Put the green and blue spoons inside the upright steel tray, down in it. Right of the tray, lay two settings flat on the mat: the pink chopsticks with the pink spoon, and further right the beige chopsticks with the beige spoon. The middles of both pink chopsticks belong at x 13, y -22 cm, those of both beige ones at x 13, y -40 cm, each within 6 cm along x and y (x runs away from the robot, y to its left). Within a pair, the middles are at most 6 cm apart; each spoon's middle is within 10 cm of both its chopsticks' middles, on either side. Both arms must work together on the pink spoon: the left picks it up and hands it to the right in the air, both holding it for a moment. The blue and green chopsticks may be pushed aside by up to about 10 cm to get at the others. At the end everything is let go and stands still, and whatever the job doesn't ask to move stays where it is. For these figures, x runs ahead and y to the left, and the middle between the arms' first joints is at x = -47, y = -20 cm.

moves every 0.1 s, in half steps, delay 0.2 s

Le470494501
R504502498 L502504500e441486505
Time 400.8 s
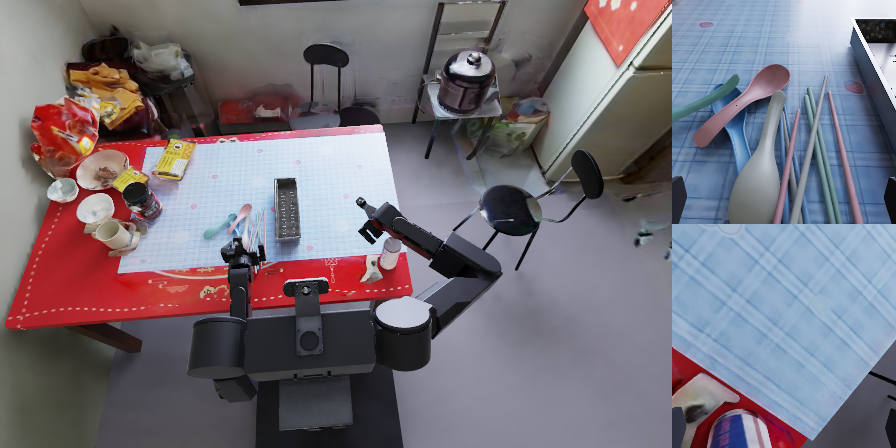C560 R531784413496595532569479569099e600737356 L413795405488535593599501512099e416794284

R504502498 L504502500499506508500e419478508
L498500500499504508500e417474510
L504500500499506506500e420472517
L506494505501506506500e424470521
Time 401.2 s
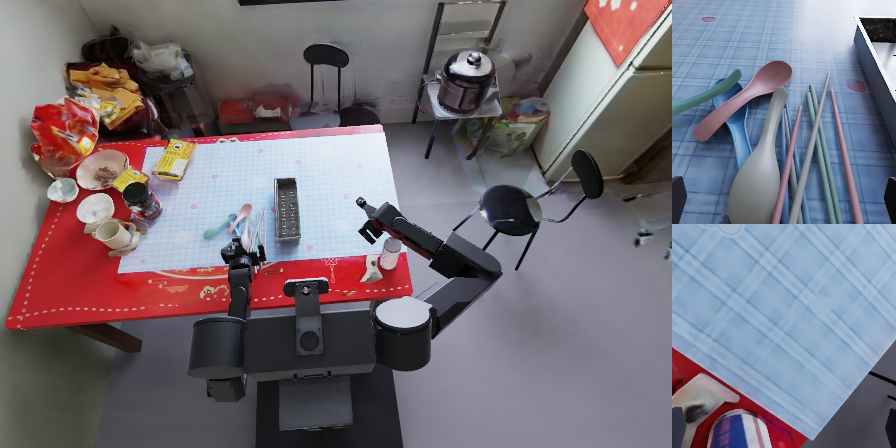C560 R531784413496595532569479569099e600737356 L413796404487537592599498515099e406792285

L504496502e419464529
Le415460530
L498506496e417456532
L498506496e420452539
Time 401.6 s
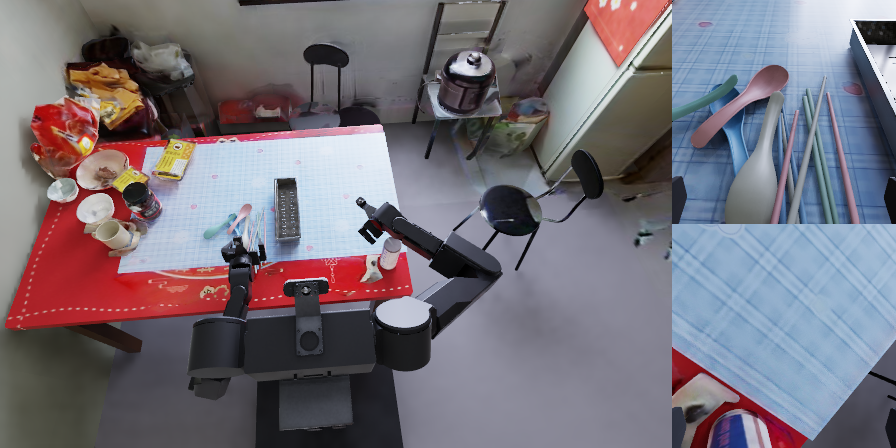C560 R531784413496595532569479569099e600737356 L414795405488535593599500512099e396788289

L496506496e422450543
L496506496e425446545
L492508495e429444550
L493506493e433442552
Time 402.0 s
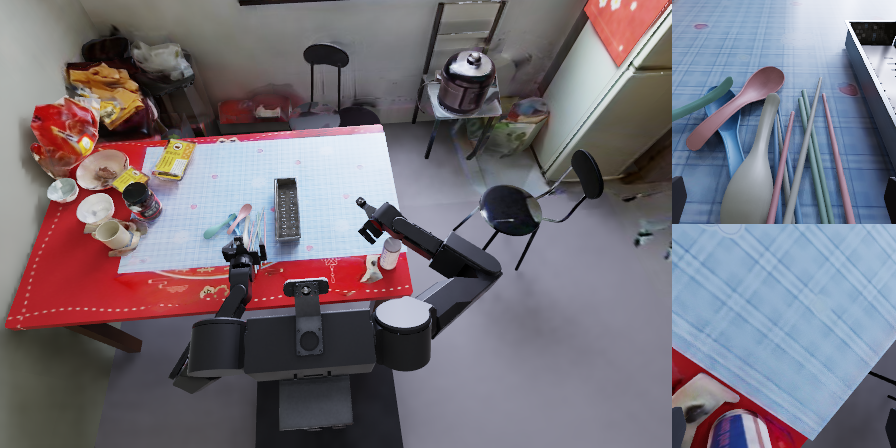C560 R531784413496595532569479569099e600737356 L415795405490535593599500511099e384781294

L491506493e439440555
L493508493e444438557
L490508495e448436561
L489508493e452434562
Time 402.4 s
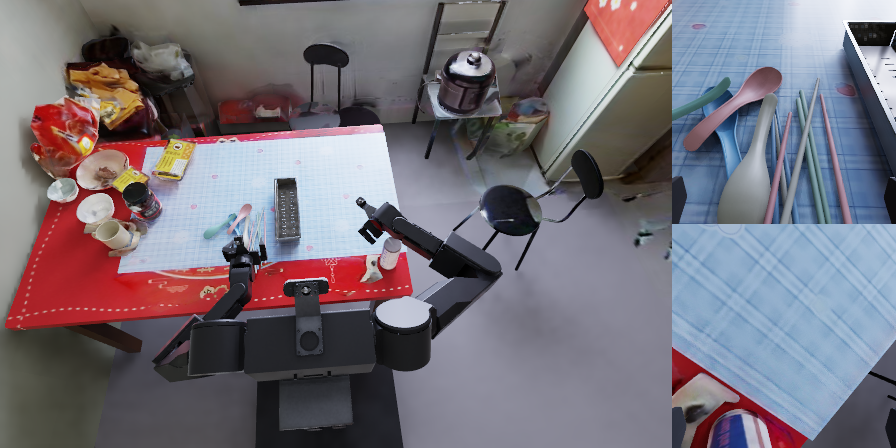C560 R531784413496595532569479569099e600737356 L415794405490535593599499511099e375773302

L487506493498498504500e456432564
L489506493e462432567
L486506495495498506500e468430567
L487506493496496504500e474430568
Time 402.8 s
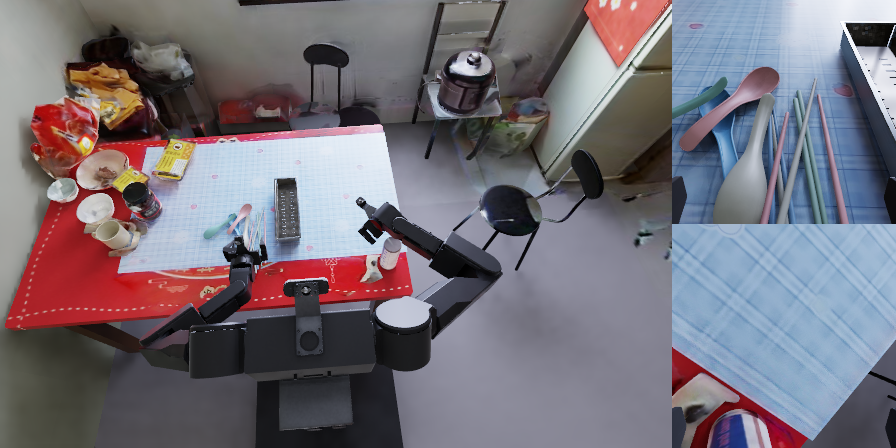C560 R531784413496595532569479569099e600737356 L416795406491535593599499510099e368764312

L485506493
L487504493499498506500
L485508493
L489510493
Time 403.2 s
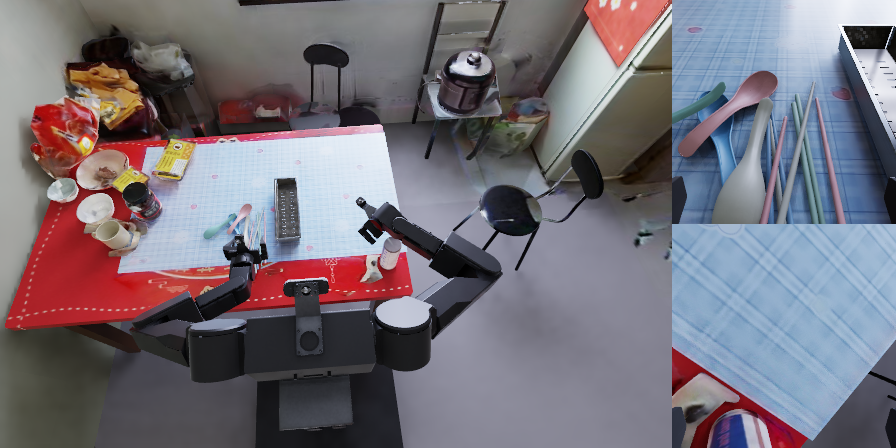C560 R531784413496595532569479569099e600737356 L416794406491534594600499510099e365756320

L492502499
L496500502
L498506496
L500504496
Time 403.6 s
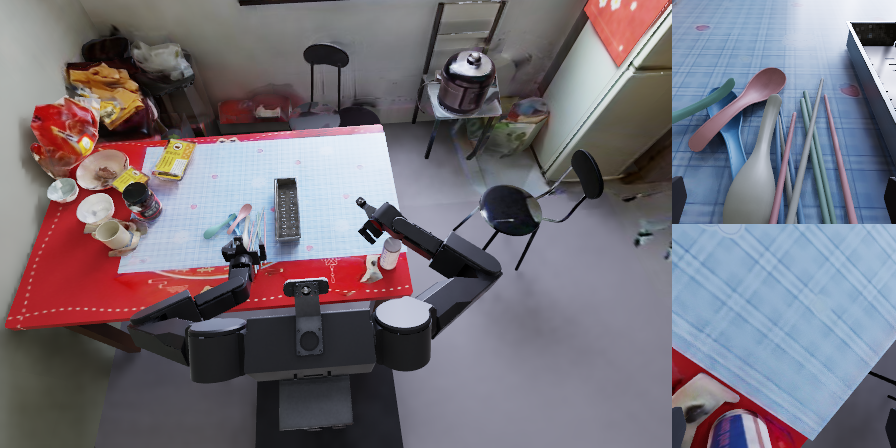C560 R531784413496595532569479569099e600737356 L414795405489535593599500511099e364754322

L498500500
hold
hold
hold
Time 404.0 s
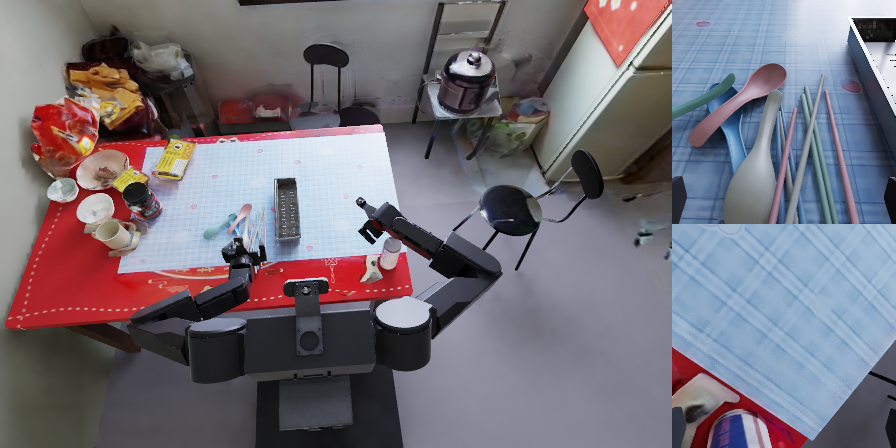C560 R531784413496595532569479569099e600737356 L414795405489535593599500512099e364754322

hold
L483500510489514505460
L466500521481526508460
L435486530485524515460
L433496530483524514471
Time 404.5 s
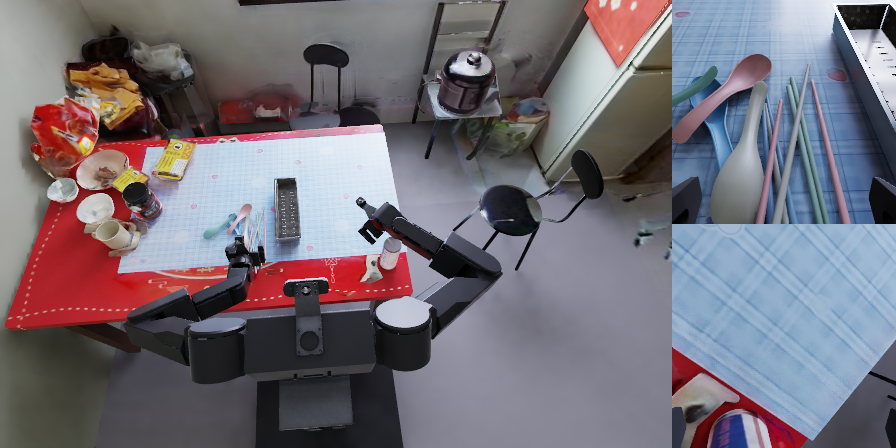C560 R531784413496595532569479569099e600737356 L415795405498541591600501502074e362750322

L443506525479526512486
L437502528479524512500
L433500532481522514500
L431500534483522514500
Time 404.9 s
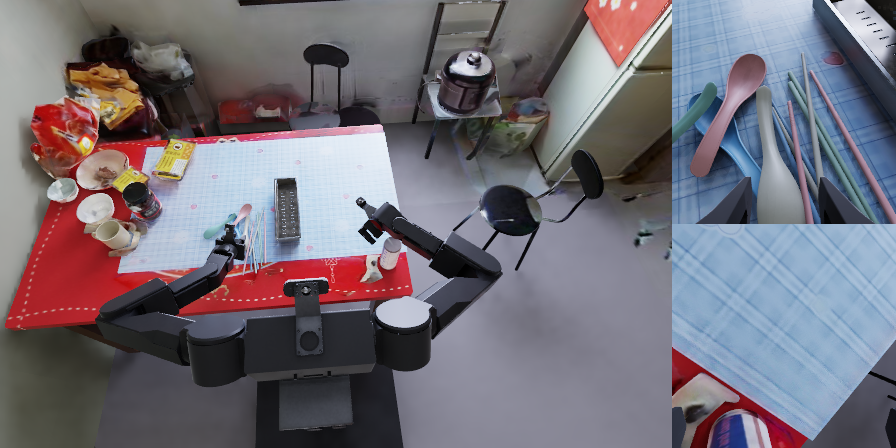C560 R531784413496595532569479569099e600737356 L408794410516553583597506478033e354734322

L433502532481522512500
L429502533481522514500
L426500535483522514500
L426502535483520514500
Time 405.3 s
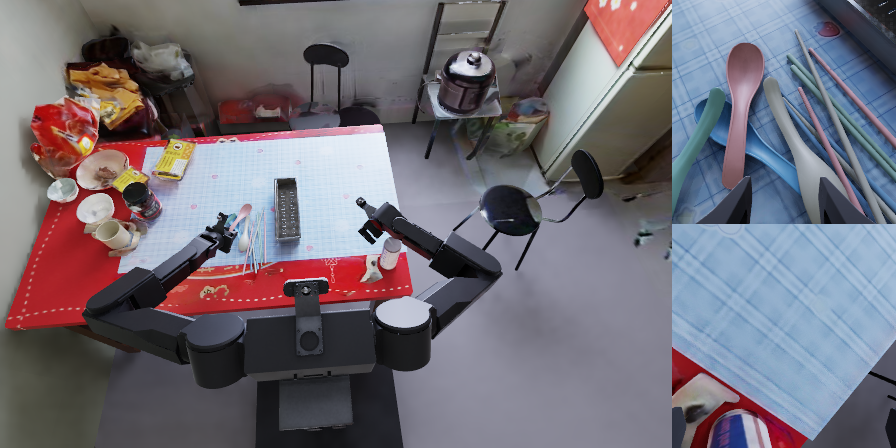C560 R531784413496595532569479569099e600737356 L400793414529566569589508455033e352724323

L434504536481520512500
L446504541481524510500
L461506549481526510500
L477508554481528510500
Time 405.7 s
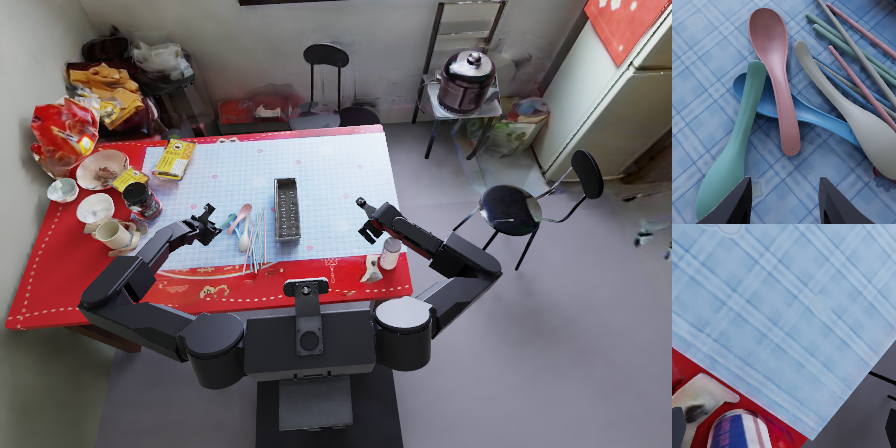C560 R531784413496595532569479569099e600737356 L385792416535578552578506438033e352718327

L483512551481526508500
L481516550483520508500
L494516540489512507500
L515520534
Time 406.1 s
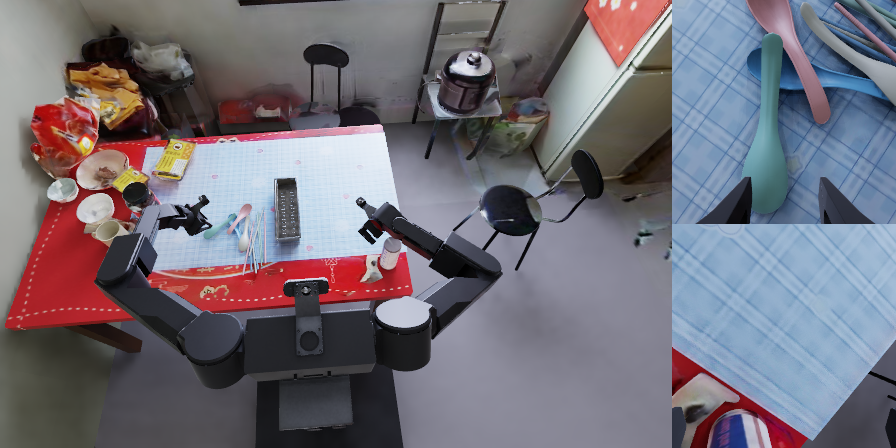C560 R531784413496595532569479569099e600737356 L377793421539587532562501422033e359716340

L526526523
L536530519
L542528520
L543526518498506500500
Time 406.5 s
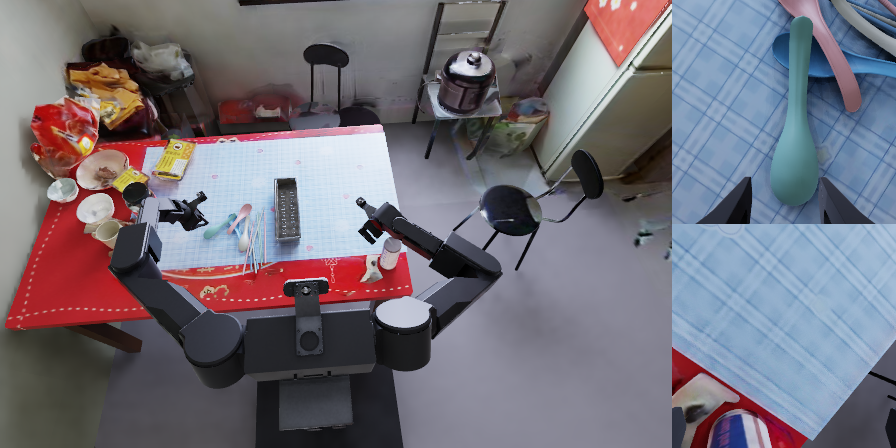C560 R531784413496595532569479569099e600737356 L373794425537588530562501421033e364716348

L539528516
L541530514498506498500
L541532512
L539526510496506500500
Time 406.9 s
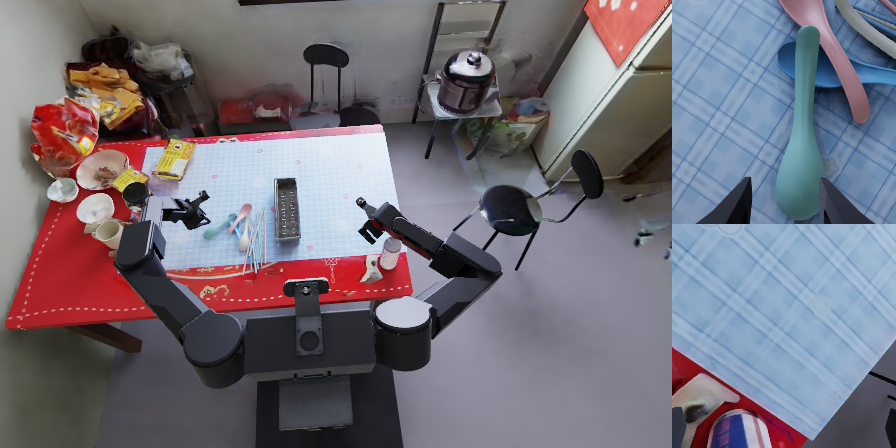C560 R531784413496595532569479569099e600737356 L374796427537588531562502421033e366717350

L537520508498506500500
L537516510
L538516506496506498500
L534516505496506500500
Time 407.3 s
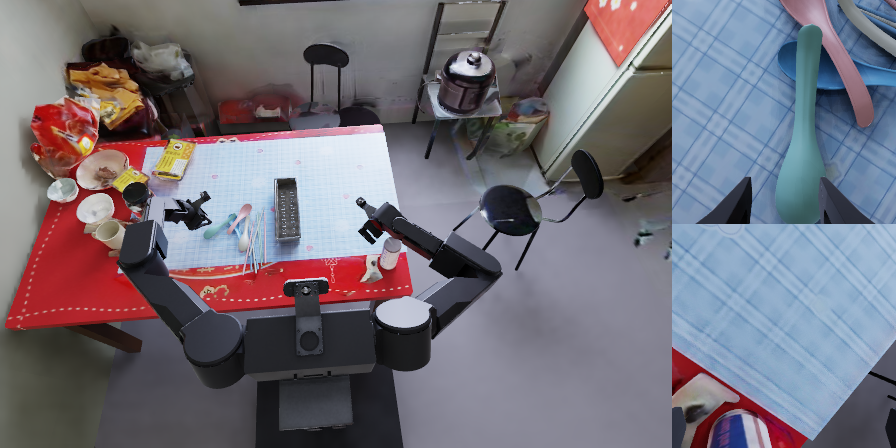C560 R531784413496595532569479569099e600737356 L375797427537588531562501421033e368718351

L537516510498506500500
L531512507
L518508502
L504504500
L504502500
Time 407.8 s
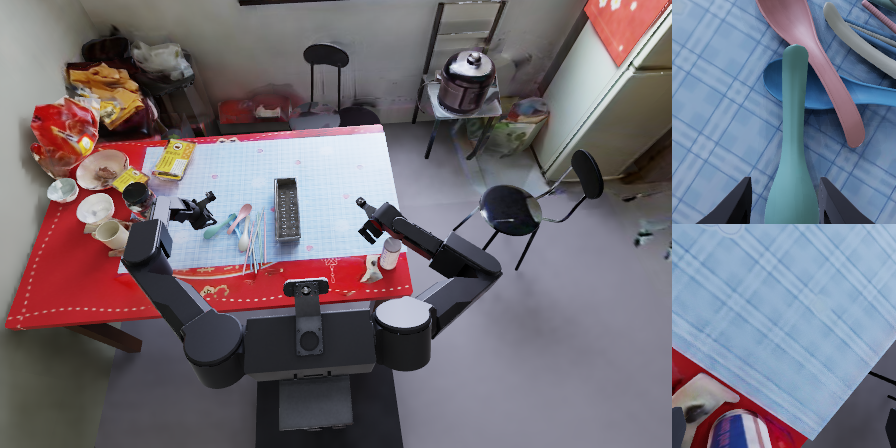C560 R531784413496595532569479569099e600737356 L379799428538588529560500420033e369719353

L504502502
L506500501
hold
hold
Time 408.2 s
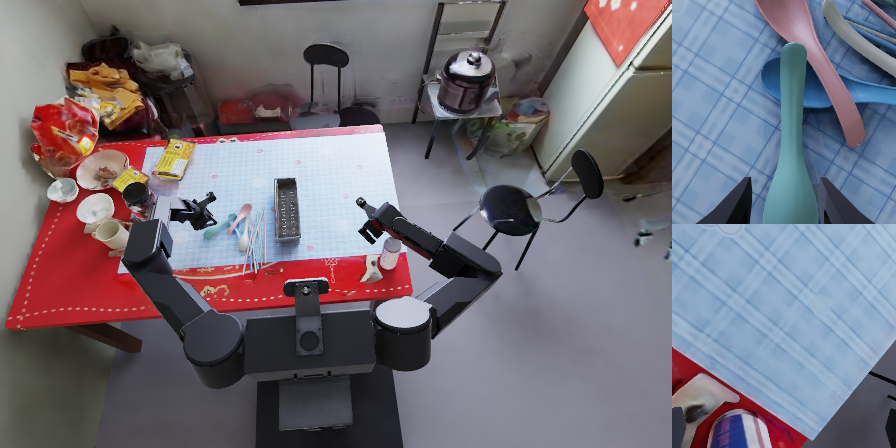C560 R531784413496595532569479569099e600737356 L379799428538588528560500420033e369719353

hold
L512524503500500498495
L526550506500500498495
L529558509
L521548508
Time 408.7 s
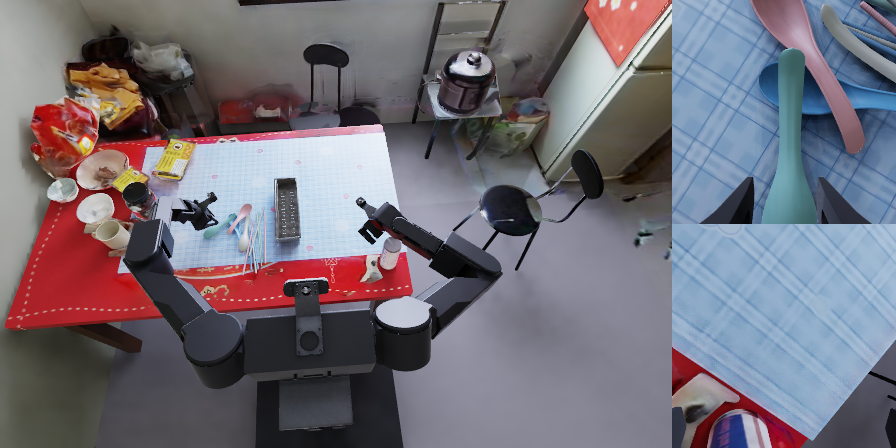C560 R531784413496595532569479569099e600737356 L381802429539587529559500420030e371720354

L501528510
L493520505
L492516501
L496512502
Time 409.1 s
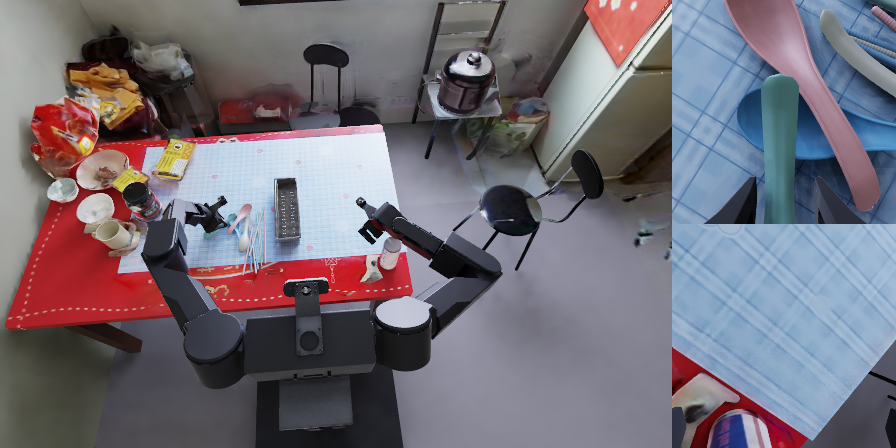C560 R531784413496595532569479569099e600737356 L386810431540587529559500419028e378725359

L498508502
L498508500
L496506498500500502495
L496504498500500502495
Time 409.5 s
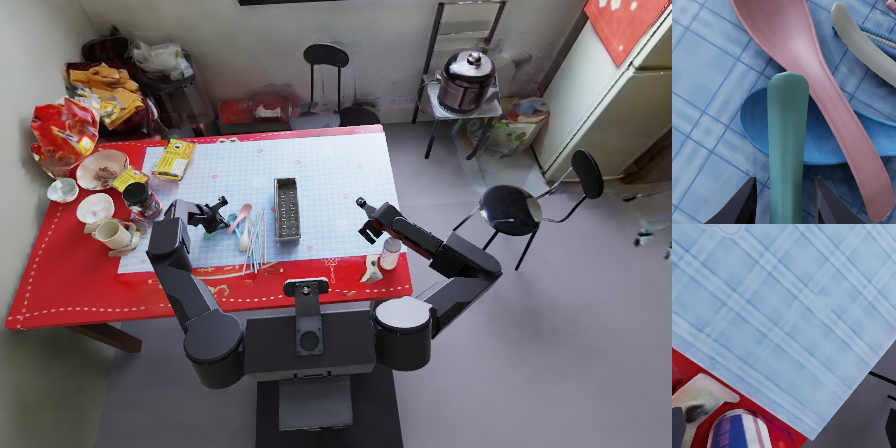C560 R531784413496595532569479569099e600737356 L386812432539587529560500420028e380726361

L498502498500500502492
L496500498500500502492
L496500496500500500492
L496500498500500500492
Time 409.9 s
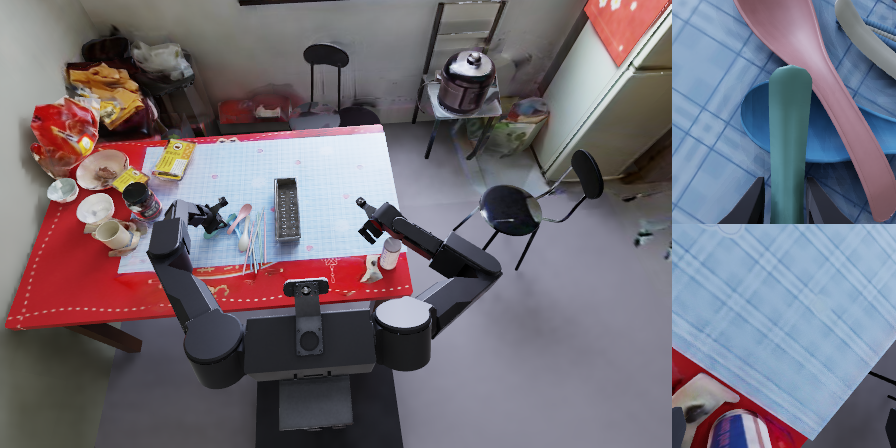C560 R531784413496595532569479569099e600737356 L386812432538588529560500420019e380726361

L492500497498498500495
L490500497500498502495
L492488499500500502506
L494472497
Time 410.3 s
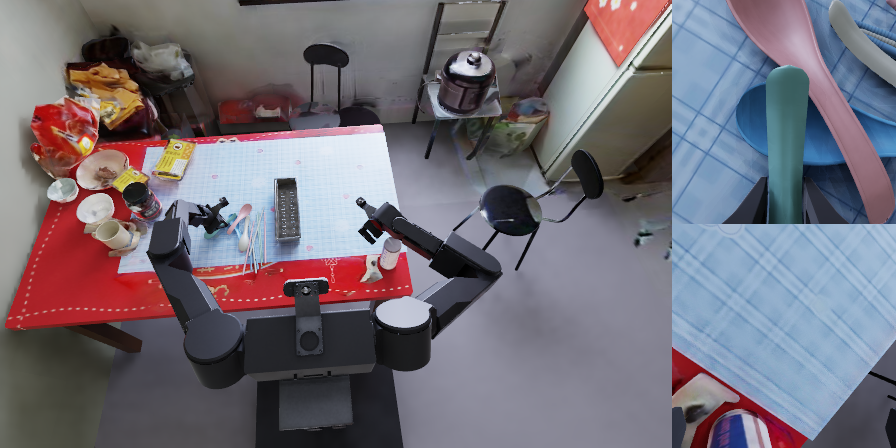C560 R531784413496595532569479569099e600737356 L386813432538588529559500420018e380726361

L496444504
L484424500
L473400506506496499500
L477394510508496499500
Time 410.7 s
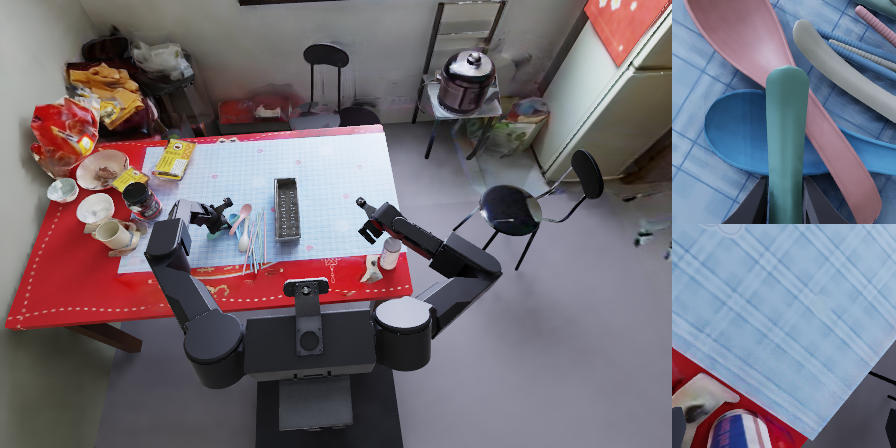C560 R531784413496595532569479569099e600737356 L390810430538589523557497418018e378725359

L487430507506498499500
L487464505506498499500
L484484502
L480486500
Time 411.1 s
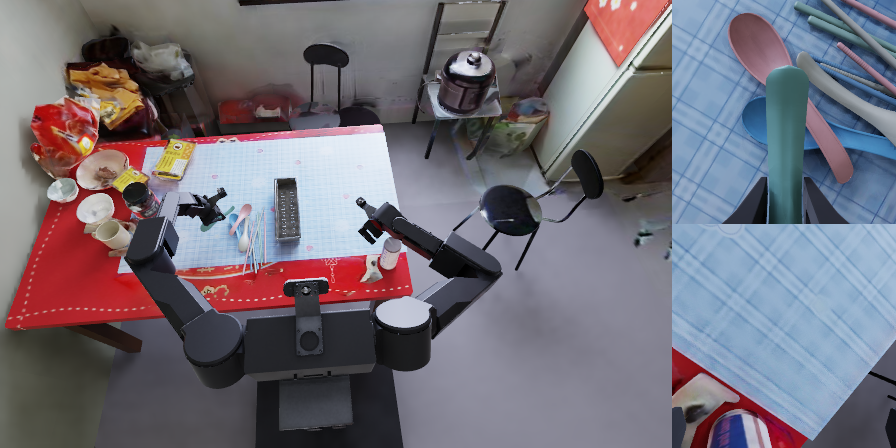C560 R531784413496595532569479569099e600737356 L389797431538589526558499418018e370719354

L478486500
L476486500
L480490500
L490494501
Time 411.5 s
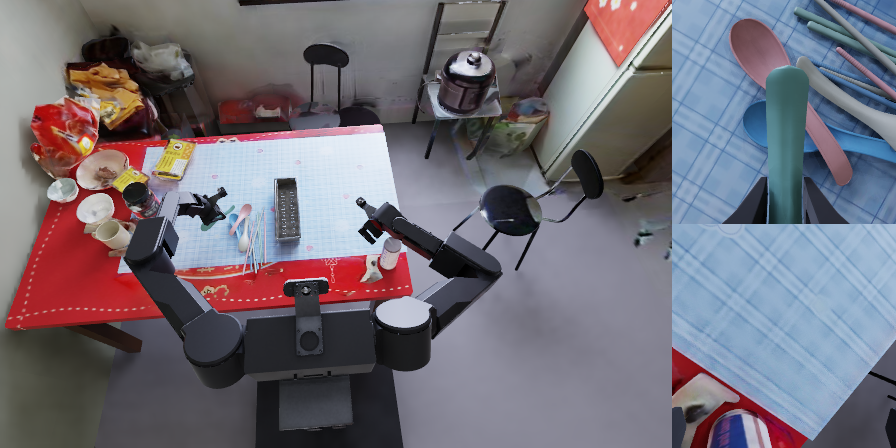C560 R531784413496595532569479569099e600737356 L388796431538589526558499418018e370718354

L496496502
L496498502
L496498502
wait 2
L528498505498486500500
L557498511496472502500
L573502497498490498500
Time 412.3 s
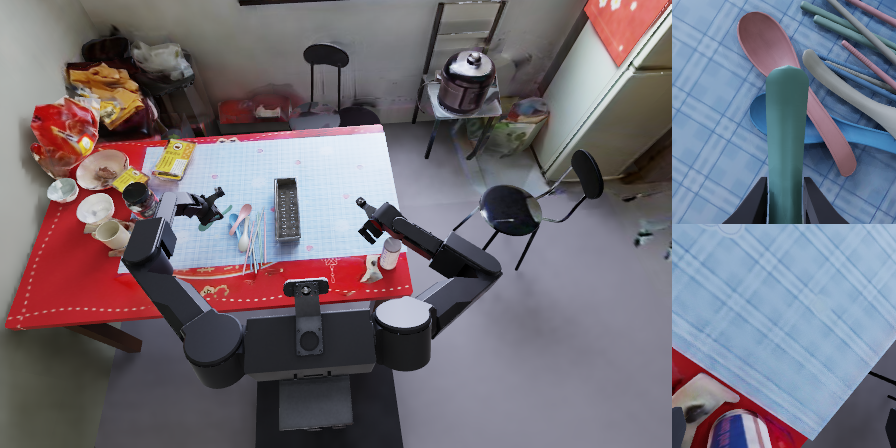C560 R531784413496595532569479569099e600737356 L386795432536589529563500422018e369718353

L589516490496492498500
L582512500494476499500
L577504497496488496500
L583504498498490496500
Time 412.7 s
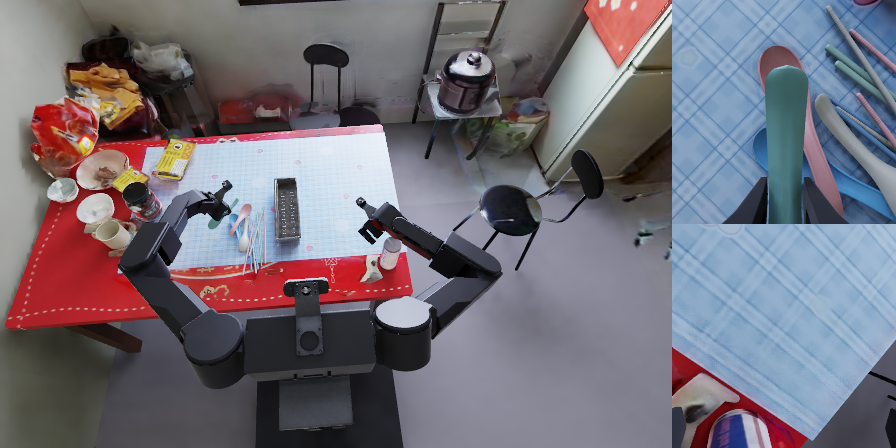C560 R531784413496595532569479569099e600737356 L395794435527590535577501437018e367720350

L586508504496476500500
L597508499496490498500
L610508502496492496500
L621508511496482496500
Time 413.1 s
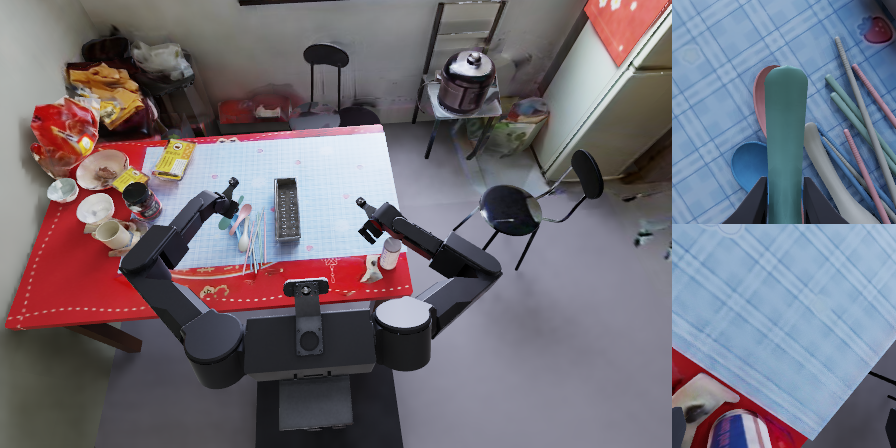C560 R531784413496595532569479569099e600737356 L401793436519591538588501453018e367722350

L628508506497496494500
L630508504497496494500
L616508509496480496500
L614510505497490494500
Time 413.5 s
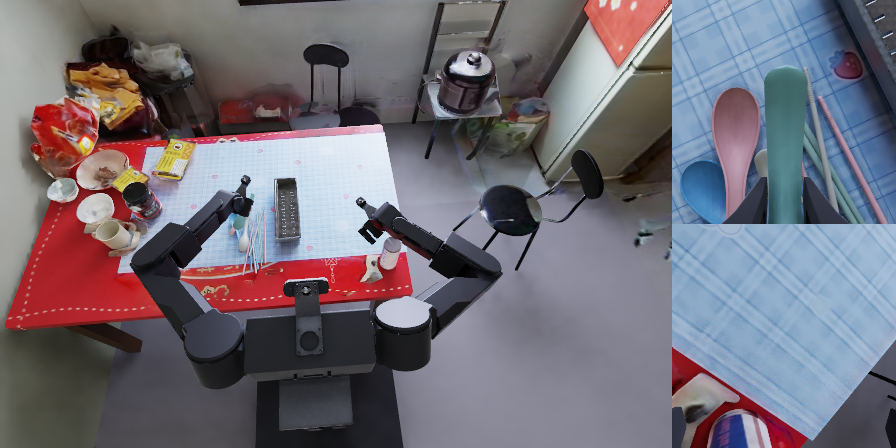C560 R531784413496595532569479569099e600737356 L412793438512591539595502469018e372725354

L628510502497494494500
L618508505494482497500
L612506504496490496500
L620506507498490496500
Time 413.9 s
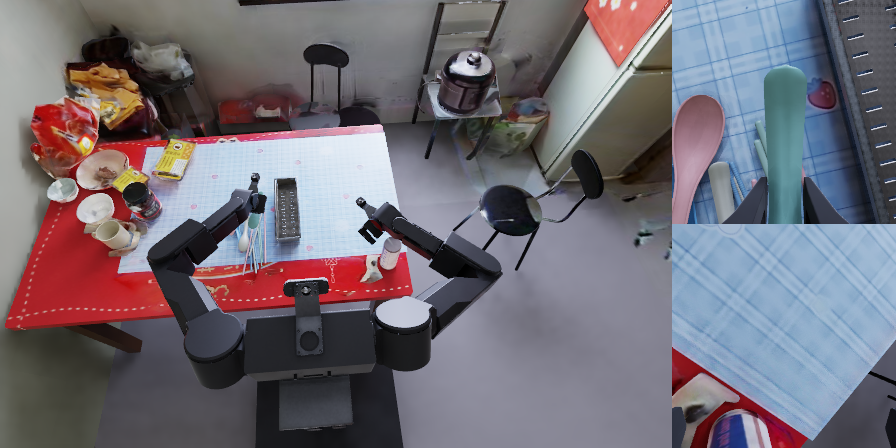C560 R531784413496595532569479569099e600737356 L423794440503592539599501488018e380729360

L608506508496478498500
L608508506496490496500
L600524505496494496500
L576544507496484500500
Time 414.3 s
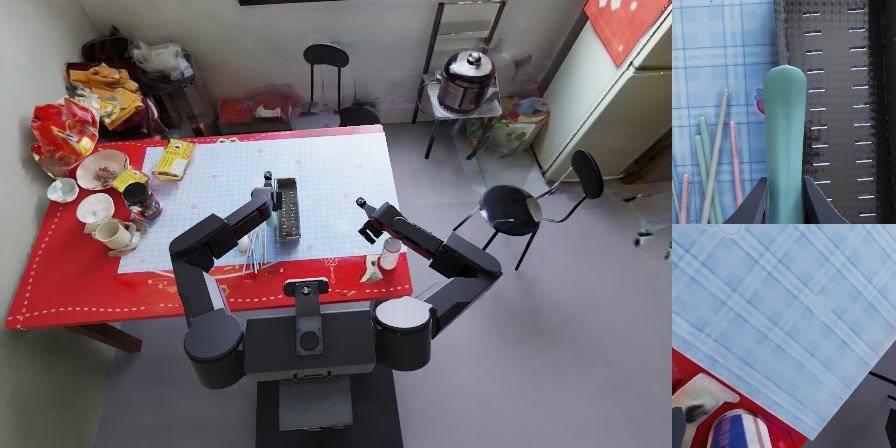C560 R531784413496595532569479569099e600737356 L437794442499593537600500504018e392732367

L562542500496492500500
L559546493
L536544497
L537550493
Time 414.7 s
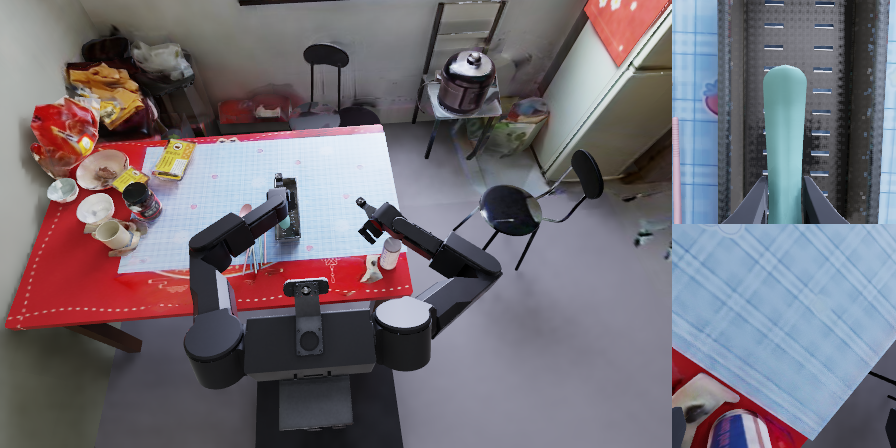C560 R531784413496595532569479569099e600737356 L444799443495593535599500513018e402736370

L547544492
L551530493498506496500
L547522496
L545524494
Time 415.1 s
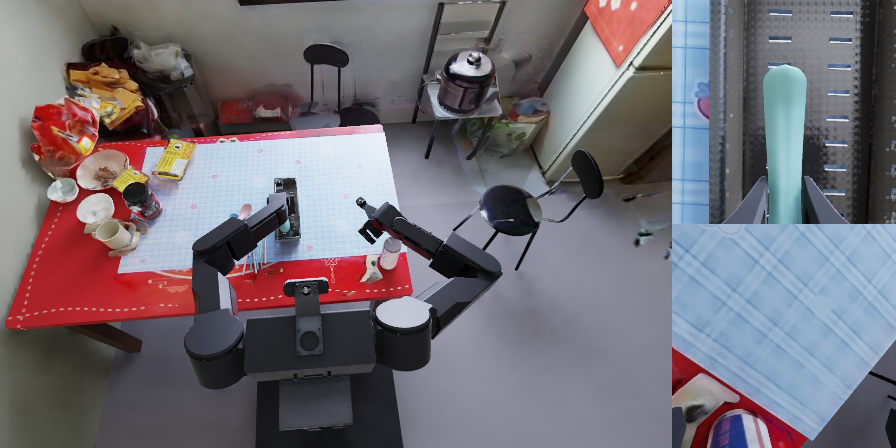C560 R531784413496595532569479569099e600737356 L443807443494593535599501514018e403739370

L547526492
L549524493498506498500
L551522495498506498500
L549522495498506496500
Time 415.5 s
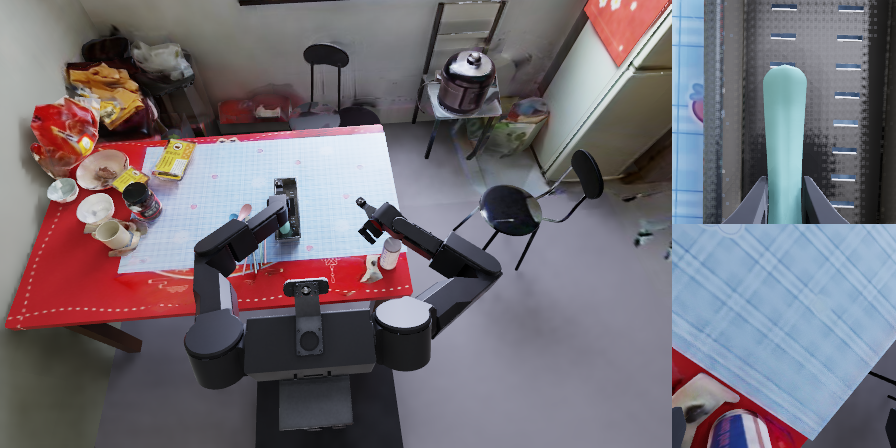C560 R531784413496595532569479569099e600737356 L443810443494593536599501514018e404741369

L547520492498506496500
L547514492
L549508495
L549504495498506498500
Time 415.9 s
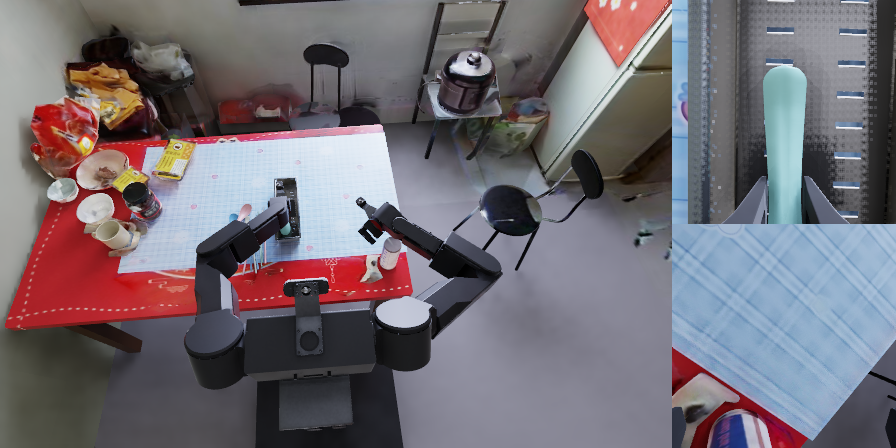C560 R531784413496595532569479569099e600737356 L443812443494593536599501514018e405742369

L551504495498506498500
L551504497500506496500
L539504496
L514506495
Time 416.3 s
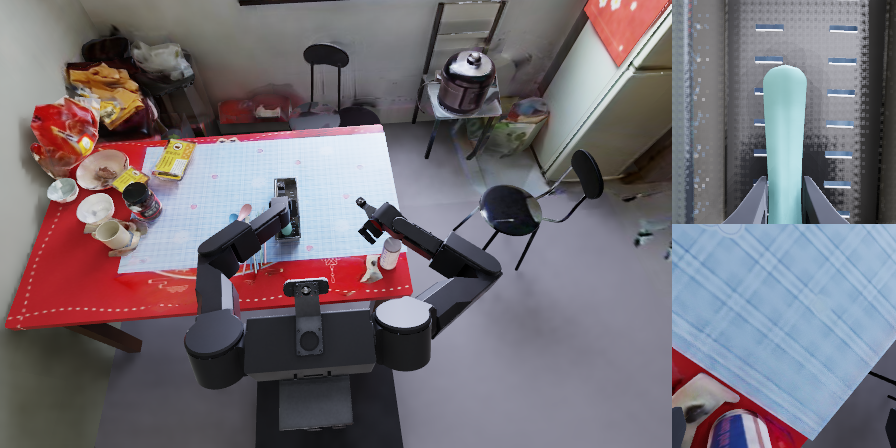C560 R531784413496595532569479569099e600737356 L447812443496593536599500512017e406742369

L504504496
L504502498
L504500498
L504500498
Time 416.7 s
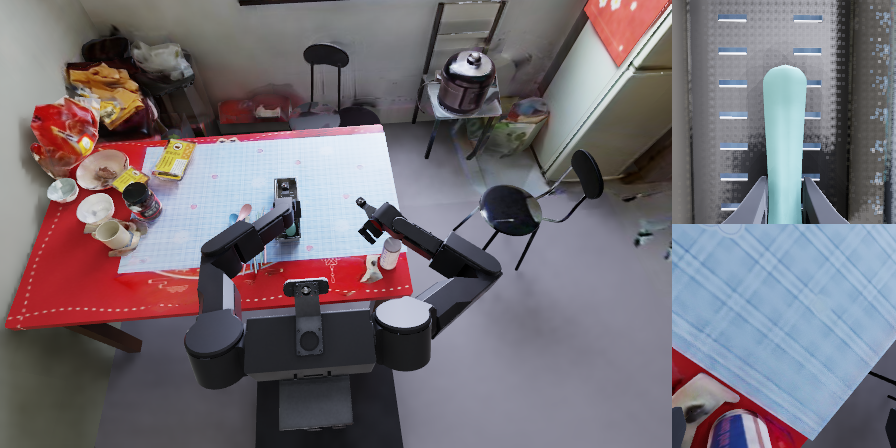C560 R531784413496595532569479569099e600737356 L449813443496593536599499511017e408743370

L506500499
L504500500
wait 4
L498500500500500500514
L498500500500500500512
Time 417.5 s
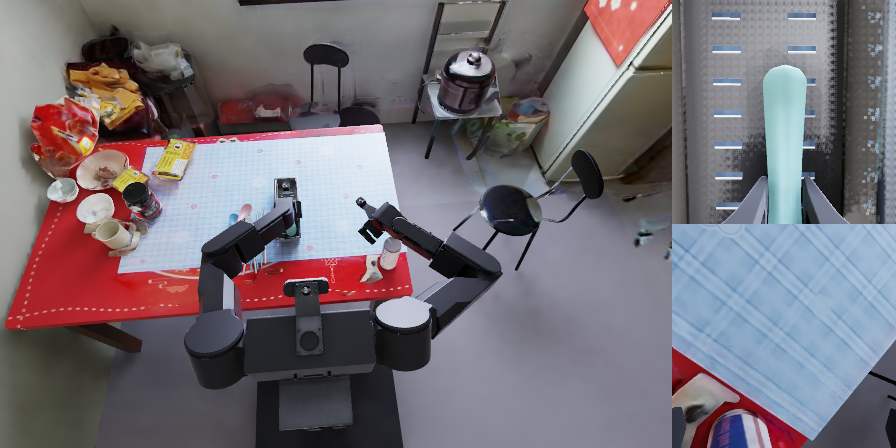C560 R531784413496595532569479569099e600737356 L449813443497593536599499511017e408743370

L500500500500500500507
hold
hold
hold
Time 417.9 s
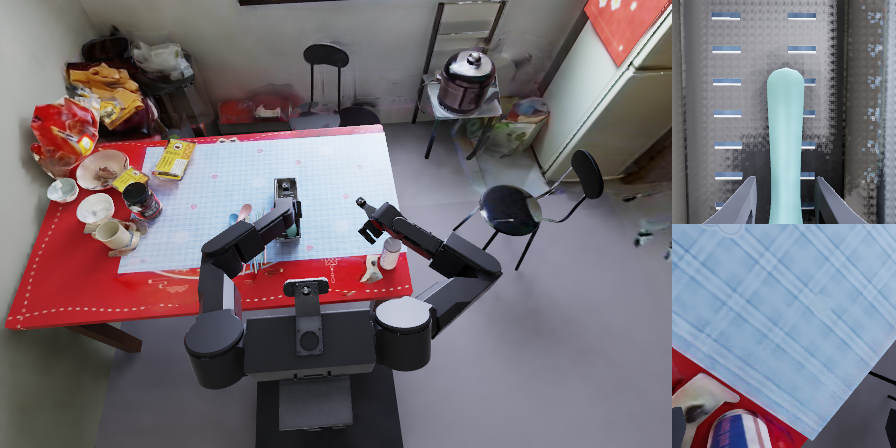C560 R531784413496595532569479569099e600737356 L449813443497593536599499511029e408743370

L500452500
L498404500
L478394478506506501500
L442406458510506503500
L408466435506504505500
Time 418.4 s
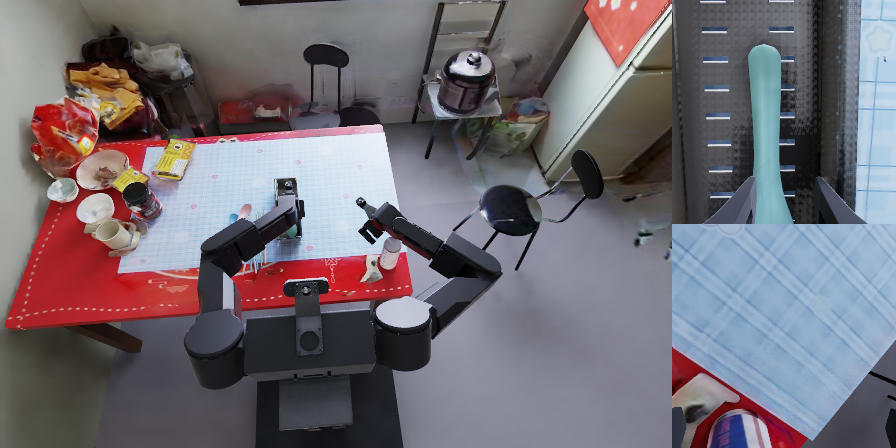C560 R531784413496595532569479569099e600737356 L454804440499594533599497511029e406741370

L416502428502504504500
L431510425500504504500
L451504449
L442500452502502504500
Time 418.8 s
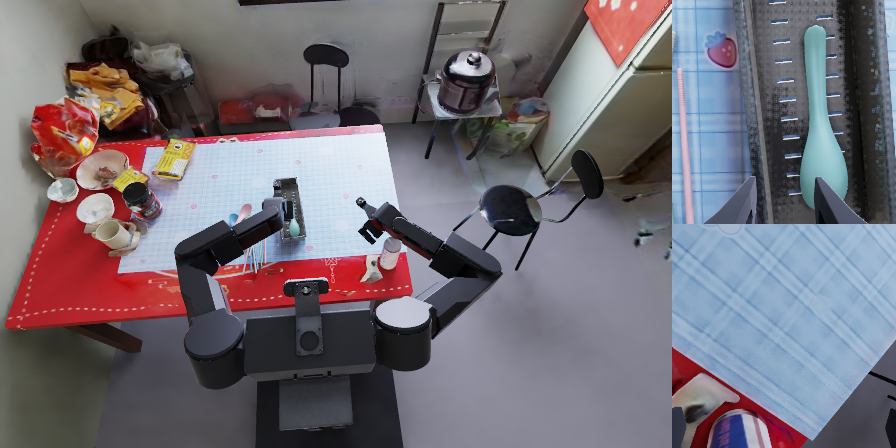C560 R531784413496595532569479569099e600737356 L444795430500593537600497507029e391736365

L433500445
L420504428500502504500
L437506448
L441502448502500504500
